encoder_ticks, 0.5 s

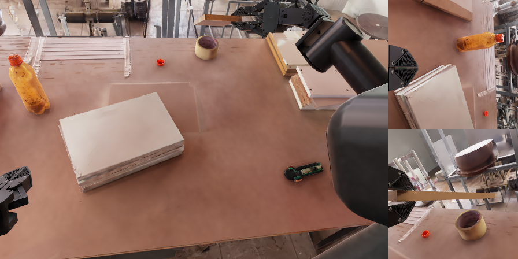R joints -45 -37 21 -66 -154 8 -41, 730 -319 246, 81 37 -46, -55 20 -81, 16. L joints 15 33 31 -141 30 71 -26, 431 339 191, 74 -27 -61, -35 -94 0, 0. Camera 76 189 728, 50 -33 -80, -42 -90 11
1535,1630,2283,1299,293,2137,1586,16,2223,2421,2395,448,2389,2852,1757,0

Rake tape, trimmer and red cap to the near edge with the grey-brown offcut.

1477,1652,2305,1390,302,2173,1591,0,2223,2421,2395,448,2389,2852,1757,0
